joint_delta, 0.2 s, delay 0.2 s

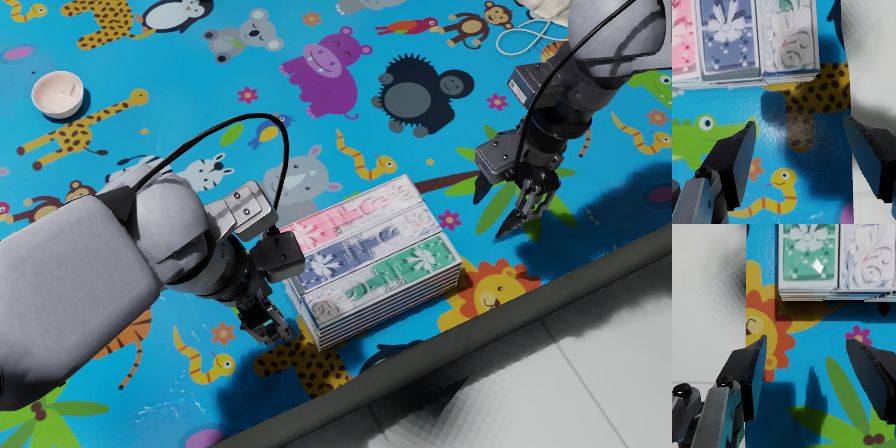R joints 16 45 -86 72 35 -10 -46, 487 -207 124, -1 31 -95, 100 1 0, 55. L joints -18 -60 91 -75 -47 20 35, 487 84 121, 0 -31 -95, -100 0 0, 55. Camera 100 200 1015, 45 -23 -86, -45 -89 0

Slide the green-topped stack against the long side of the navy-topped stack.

R545429516555475491453516 L437570505426511510532515
